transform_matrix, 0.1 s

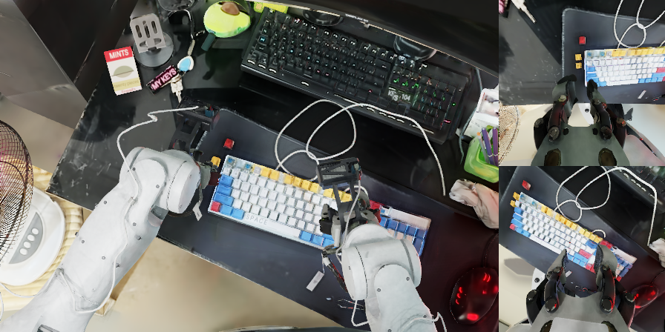R 389 -159 136, 54 7 -84, 14 -99 0, 49. L 477 84 125, 28 -22 -94, -40 -91 10, 18. Camera 194 19 1327, 23 -2 -97, -7 -100 0
right matrix: 0.832 0.136 0.539 0.389 0.114 -0.991 0.074 -0.159 0.544 0.000 -0.839 0.136; gripper: 0.049
left matrix: 0.873 -0.400 0.278 0.477 -0.348 -0.912 -0.220 0.084 0.341 0.095 -0.935 0.125; gripper: 0.018

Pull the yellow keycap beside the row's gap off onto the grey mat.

done
